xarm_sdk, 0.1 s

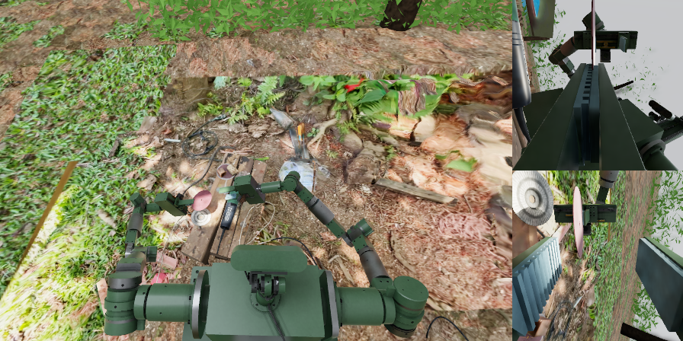R 471 153 187, 8 91 -42, 3 42 91, 51. L 485 314 81, -8 -90 43, 3 43 90, 1. Camera -158 40 1267, 57 -1 -82, 1 -100 2
right.set_servo_cartesian([471.5, 152.8, 186.5, 114.6, 0.2, 175.3])
right.set_gripper_position(500)
left.set_servo_cartesian([485.4, 314.2, 81.0, 64.7, -0.4, -5.1])
left.set_gripper_position(9)

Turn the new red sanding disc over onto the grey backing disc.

right.set_servo_cartesian([473.2, 105.3, 215.1, 114.6, 0.1, 175.2])
right.set_gripper_position(575)
left.set_servo_cartesian([485.4, 314.1, 81.0, 64.7, -0.5, -5.0])
left.set_gripper_position(0)
